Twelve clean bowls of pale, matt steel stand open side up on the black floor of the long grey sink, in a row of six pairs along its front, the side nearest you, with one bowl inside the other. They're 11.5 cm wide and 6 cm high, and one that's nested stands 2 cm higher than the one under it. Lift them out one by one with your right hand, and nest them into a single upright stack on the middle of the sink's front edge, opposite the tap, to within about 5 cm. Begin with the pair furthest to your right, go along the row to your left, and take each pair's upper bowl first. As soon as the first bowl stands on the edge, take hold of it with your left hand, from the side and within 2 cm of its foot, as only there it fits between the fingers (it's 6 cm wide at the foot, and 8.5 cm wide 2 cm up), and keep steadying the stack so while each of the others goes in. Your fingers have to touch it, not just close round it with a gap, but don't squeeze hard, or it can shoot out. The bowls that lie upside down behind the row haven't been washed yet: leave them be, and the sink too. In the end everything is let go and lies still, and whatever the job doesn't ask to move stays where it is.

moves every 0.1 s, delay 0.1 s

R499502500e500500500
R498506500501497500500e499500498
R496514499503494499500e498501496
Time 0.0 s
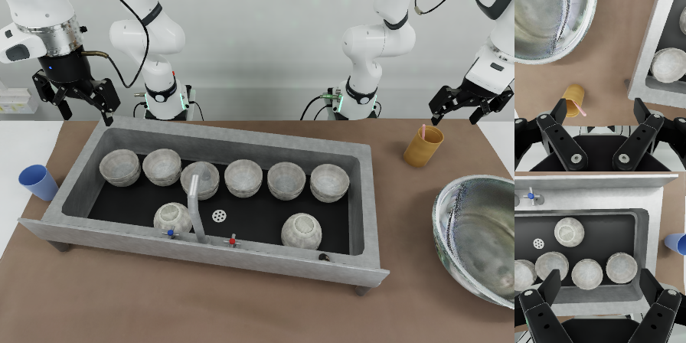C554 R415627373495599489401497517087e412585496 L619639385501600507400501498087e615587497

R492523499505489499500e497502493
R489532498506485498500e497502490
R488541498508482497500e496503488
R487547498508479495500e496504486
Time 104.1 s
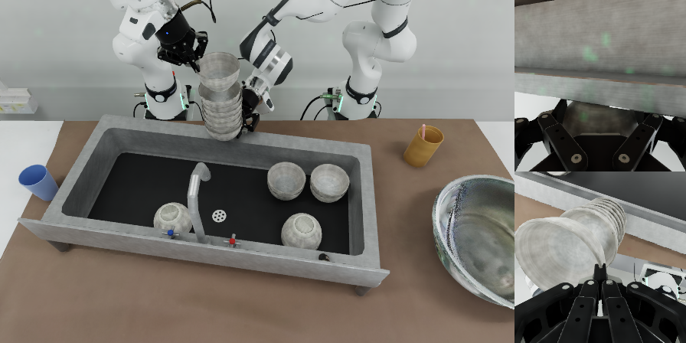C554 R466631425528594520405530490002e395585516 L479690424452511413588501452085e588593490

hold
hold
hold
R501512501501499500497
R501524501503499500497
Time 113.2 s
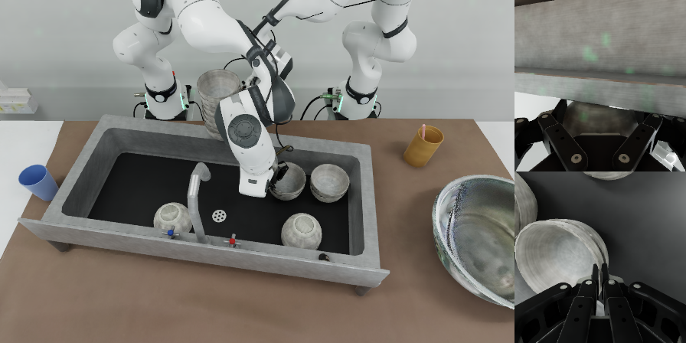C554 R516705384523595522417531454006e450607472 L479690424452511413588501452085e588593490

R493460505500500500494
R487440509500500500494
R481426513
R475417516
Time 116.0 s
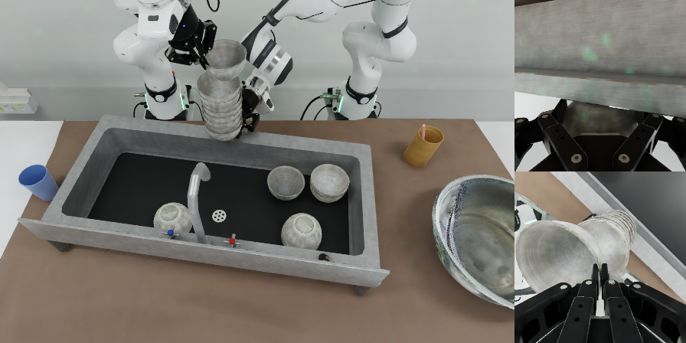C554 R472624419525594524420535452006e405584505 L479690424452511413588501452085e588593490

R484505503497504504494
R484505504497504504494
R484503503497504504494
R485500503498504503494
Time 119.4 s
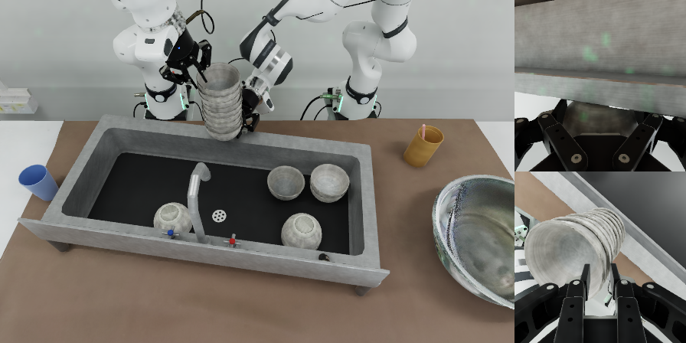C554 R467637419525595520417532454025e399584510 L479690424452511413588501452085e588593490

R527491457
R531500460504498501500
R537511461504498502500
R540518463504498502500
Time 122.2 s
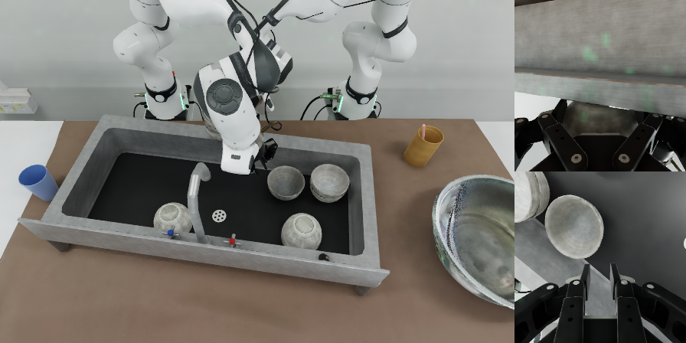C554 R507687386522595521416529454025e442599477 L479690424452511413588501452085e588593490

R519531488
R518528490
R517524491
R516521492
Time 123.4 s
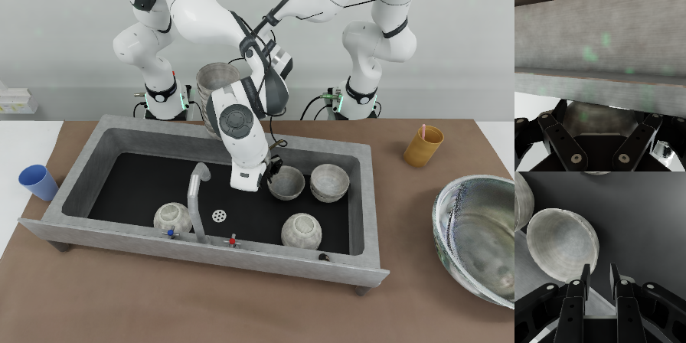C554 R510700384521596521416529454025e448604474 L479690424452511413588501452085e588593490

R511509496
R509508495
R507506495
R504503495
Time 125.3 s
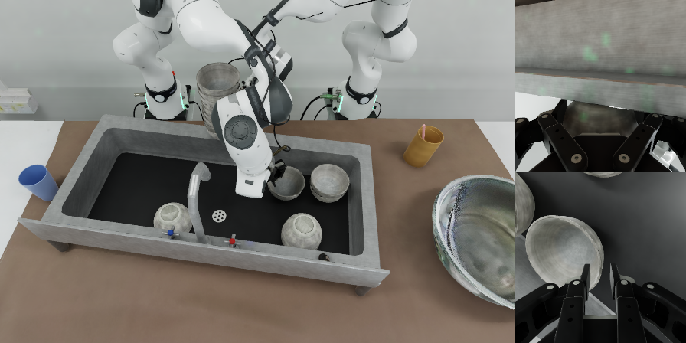C554 R514705384523595523417531454025e450607472 L479690424452511413588501452085e588593490

R504515500
R503510499
R502507498
R502507498
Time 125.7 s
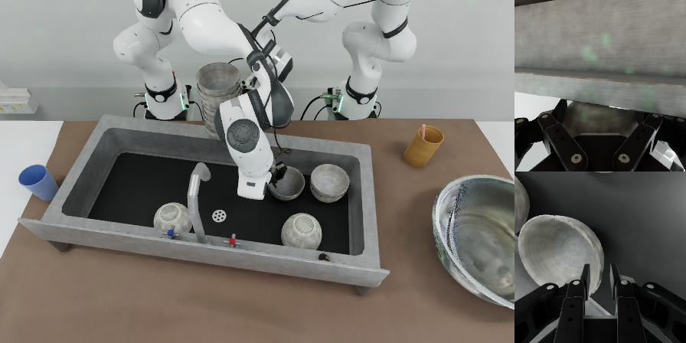C554 R514708385522595523417531454025e451608472 L479690424452511413588501452085e588593490

R502507498
R502506499499501500474
R501504500499500500474
R501499500500500500476
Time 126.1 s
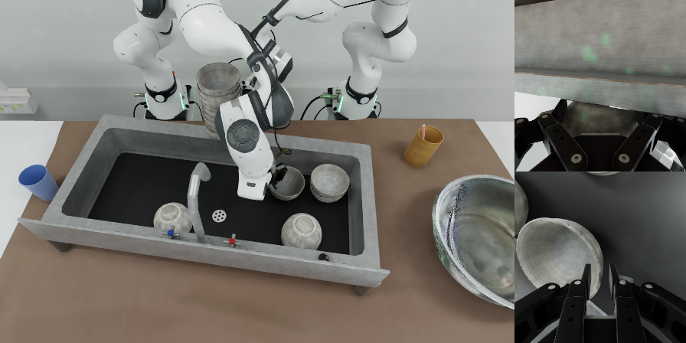C554 R515709384523595522417531454016e451608472 L479690424452511413588501452085e588593490

R500494500500500500492
R498480501
R497466502
R491444506
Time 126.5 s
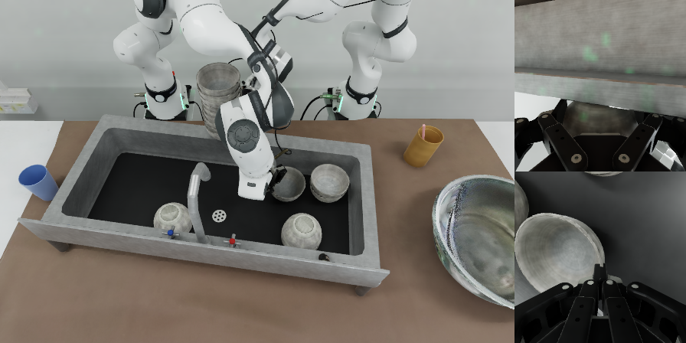C554 R515708384523595522417531453003e451607472 L479690424452511413588501452085e588593490

R485426510
R478414515
R479432514
R477433515500501503497
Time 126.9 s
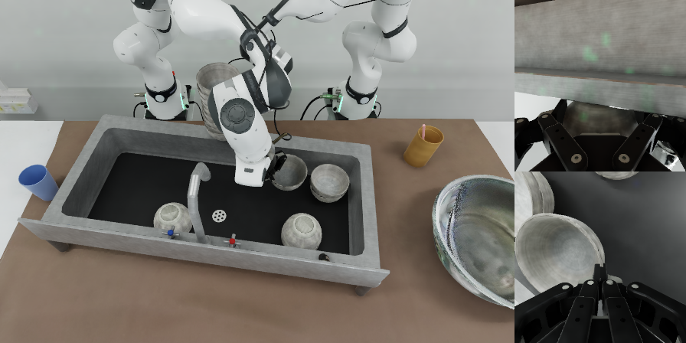C554 R514692385526594522418533453003e447603475 L479690424452511413588501452085e588593490

R476434516500502504497
R473429518501502505497
R472421519500502505497
R472416518500501504497
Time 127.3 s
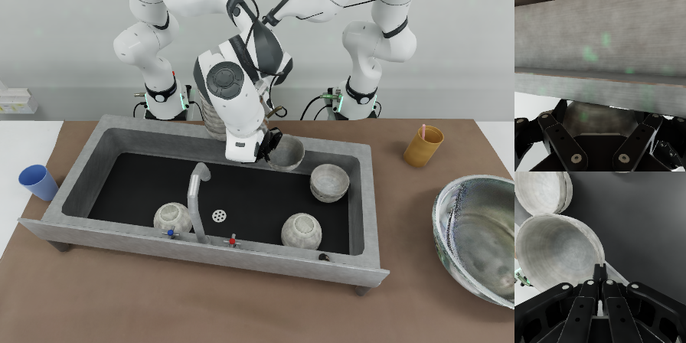C554 R510674389526594522419534453003e441597480 L479690424452511413588501452085e588593490

R472414518500502504497
R471416518500502504497
R469418518499502505497
R468421518499502505497
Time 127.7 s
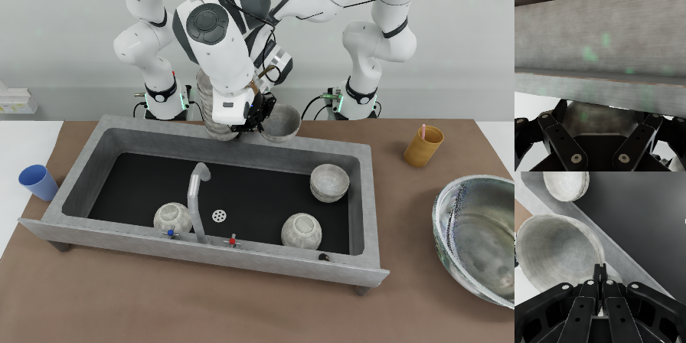C554 R505650394527593523419535452003e434592484 L479690424452511413588501452085e588593490

R463424521499503506497
R458427524499503506497
R450437528499503505497
R444446532499503505497
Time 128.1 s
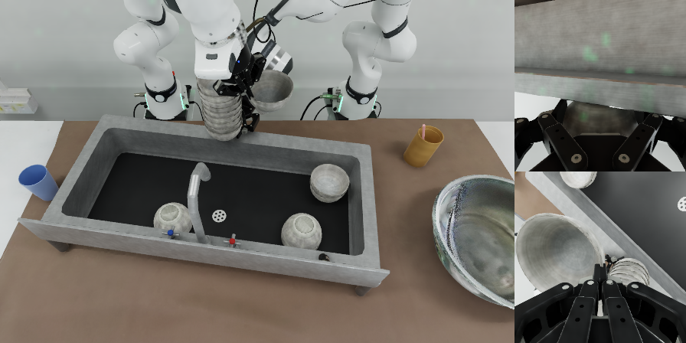C554 R498628401526594523419534452003e429590487 L479690424452511413588501452085e588593490

R442463534499504504497
R443477535500504504497
R446489536501504503497
R459497531501503503497
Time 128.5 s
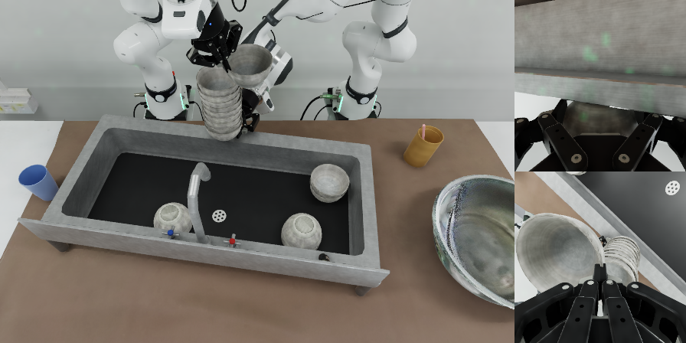C554 R485617408525594521419533451003e421586493 L479690424452511413588501452085e588593490

R464503529501503503497
R469506526500503504497
R471507522499503504497
R473506520499503503497
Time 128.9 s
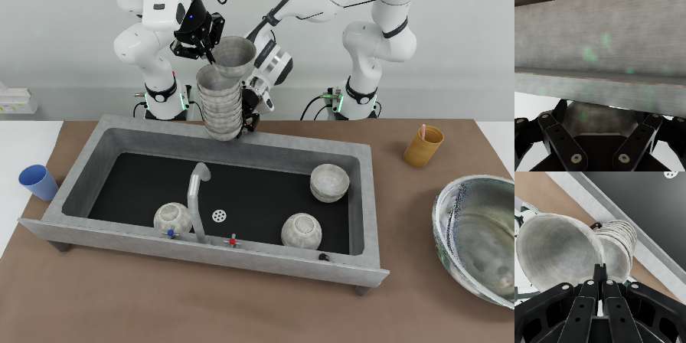C554 R476617414525594523419533452003e413584499 L479690424452511413588501452085e588593490

R475504517499503502497
R479502514499504502497
R481502511498504503497
R483504510498504503497
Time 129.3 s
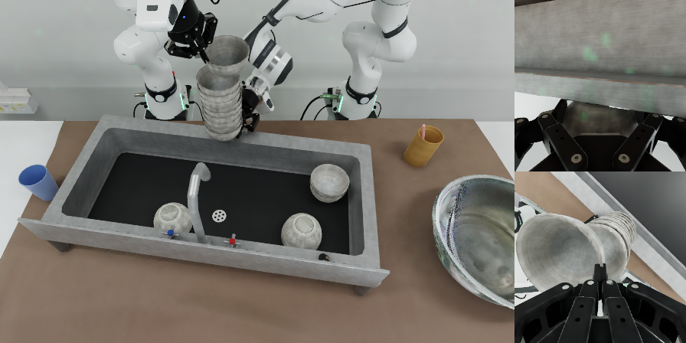C554 R473619417525594524419534452003e408584503 L479690424452511413588501452085e588593490

R483505509498503503497
R483505509498503503497
R481505509498503503497
R482503508498503503497
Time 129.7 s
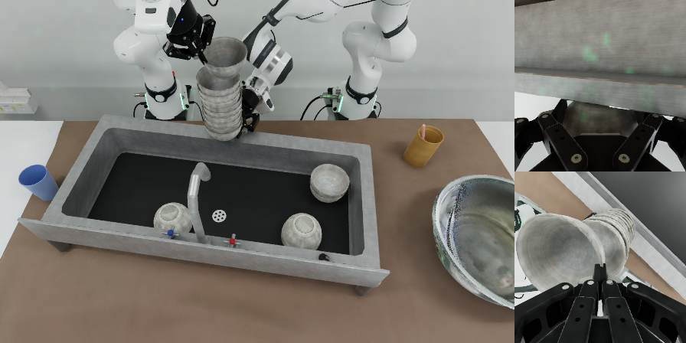C554 R471621419525594524419534452003e406584504 L479690424452511413588501452085e588593490

R484501507498503503497
R485499506497503503497
R486498505497503503497
R487497504497503503497
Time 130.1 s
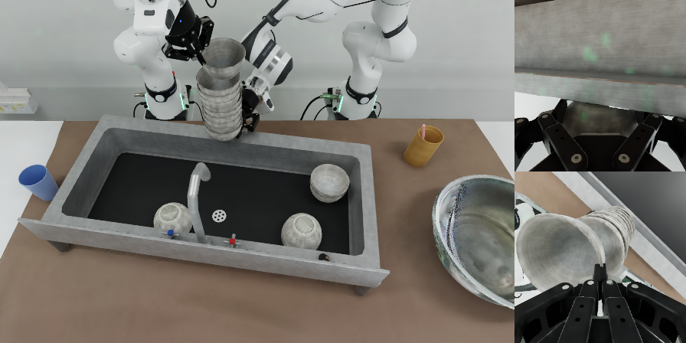C554 R470622420525594524419534452003e404584505 L479690424452511413588501452085e588593490

R487497504498504503497
R489497504498503502497
R492498503
R496499502
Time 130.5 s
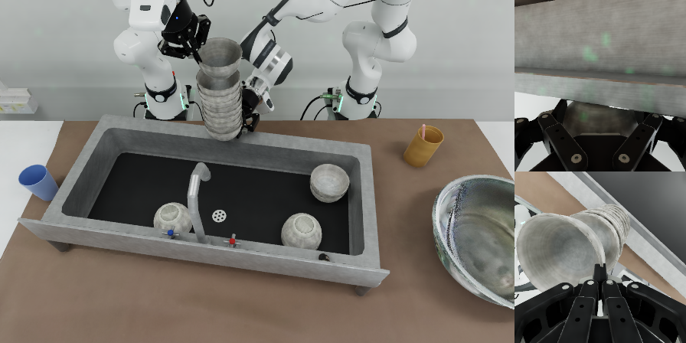C554 R468621420523595522417531453003e403584507 L479690424452511413588501452085e588593490

hold
R501502499
R501502498
R501501497
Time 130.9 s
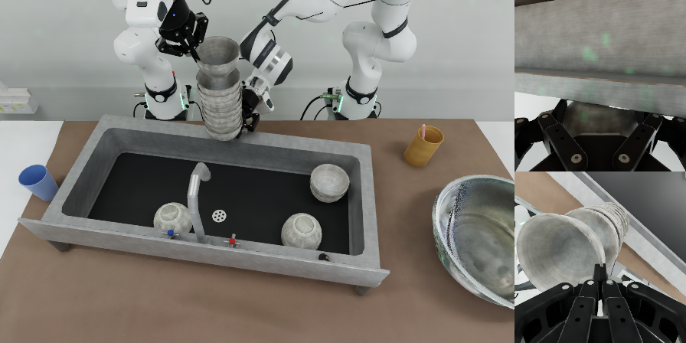C554 R467621421523595521417531454003e401584508 L479690424452511413588501452085e588593490

R501500497
R501500497
R500500497
R500500497
R500500497
R500500497
R499511501
R498523504499500499497
R498533505
R497539509
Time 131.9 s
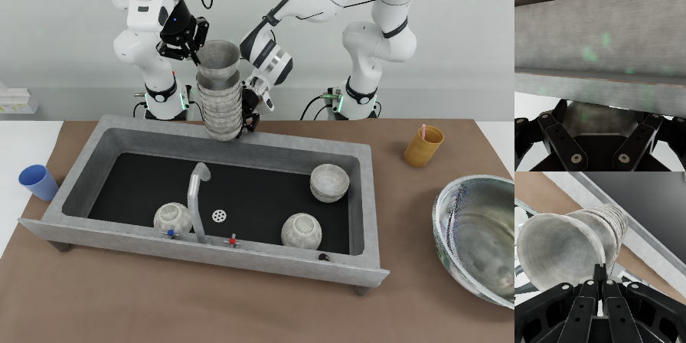C554 R467624420523595521416530454003e401584508 L479690424452511413588501452085e588593490

R496531512
R496521513499498497497
R496509512499498497497
R496503511498498497497
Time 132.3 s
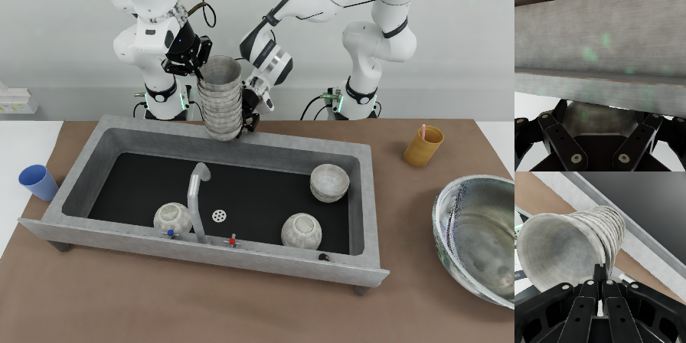C554 R467634420523595521416530455003e400584510 L479690424452511413588501452085e588593490

R496499510498498497497
R496499509499498498497
R496498508499498498523
R496498508499498498523
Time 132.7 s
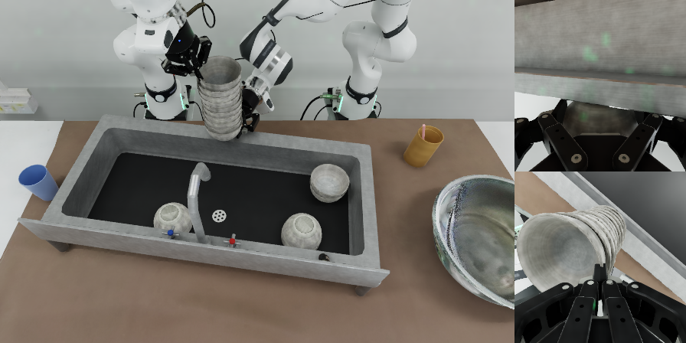C554 R467634421524595521416531455003e398584511 L479690424452511413588501452085e588593490

R495492505499498498522
R495487502499498498510
R499482493499499499500
R504476484499500499500
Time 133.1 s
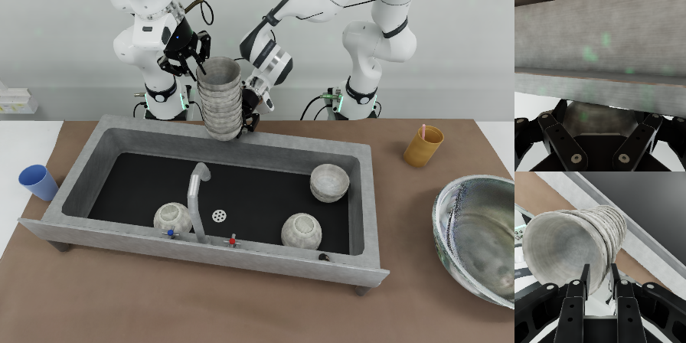C554 R467633421525595520417531455026e398584511 L479690424452511413588501452085e588593490

R515480476500502500500
R526487468500504500500
R530495469502504501500
R538504469502505500500
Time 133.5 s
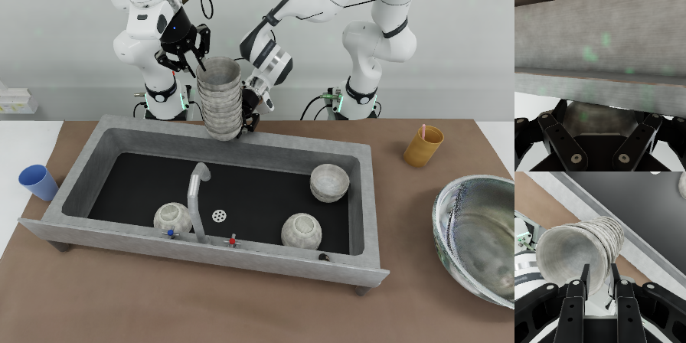C554 R469627416526595515416530455026e400584509 L479690424452511413588501452085e588593490

R544509468502506499500
R547512468501508499500
R537508477502506499500
R538510480501506499500
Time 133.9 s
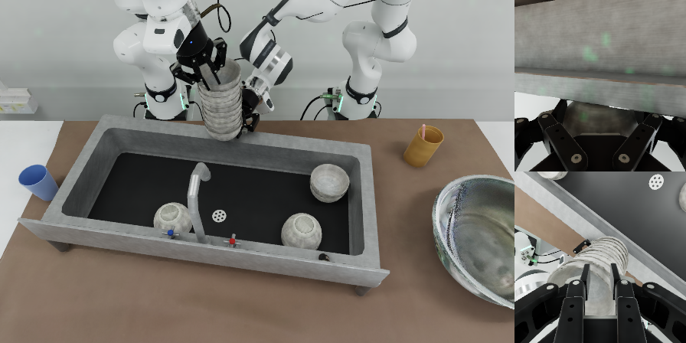C554 R478630407526596513413529459026e409584503 L479690424452511413588501452085e588593490

R541512482501506498500
R546516481500507497500
R538513486501505498500
R539517487501506498500
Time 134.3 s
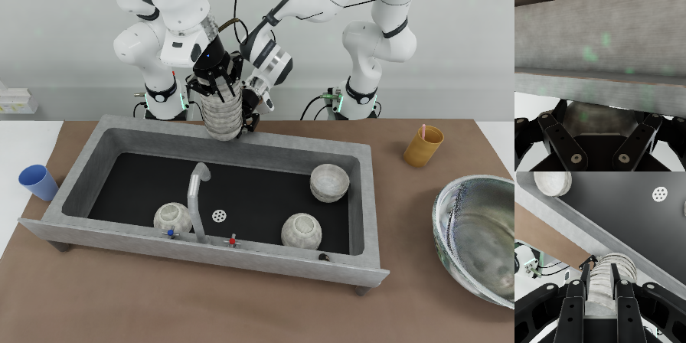C554 R487635402527596510412529463026e414584499 L479690424452511413588501452085e588593490

R541519487501506498500
R546522485501507498500
R538518489501505498500
R539522490501506498500
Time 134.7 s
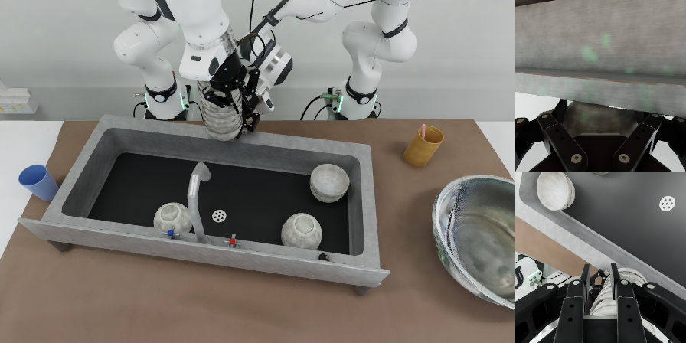C554 R496641398528596507410529467026e419585496 L479690424452511413588501452085e588593490

R541523490501506498500
R544527490501507498500
R537522493501505498500
R537525494501506498500
